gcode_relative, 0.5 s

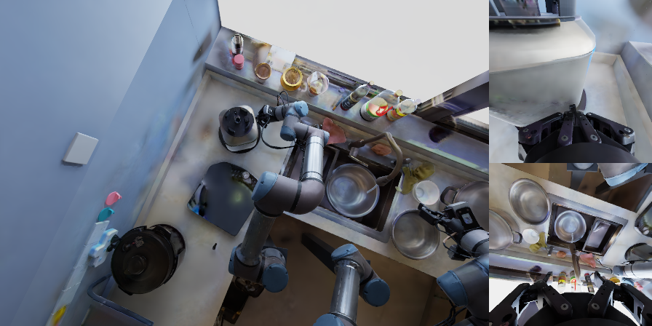R 381 -278 514, 48 2 -88, 0 100 2, 87. L 759 385 71, -2 69 -72, 100 3 0, 0. Camera 349 385 1358, 12 2 -99, 13 -99 -1

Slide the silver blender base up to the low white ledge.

T1 G91 G1 X0.0 Y0.0 Z0.0 A0.0 B0.0 C0.0 S87.6
T2 G91 G1 X0.5 Y-4.9 Z-3.4 A-0.1 B0.0 C-0.5 S0.2
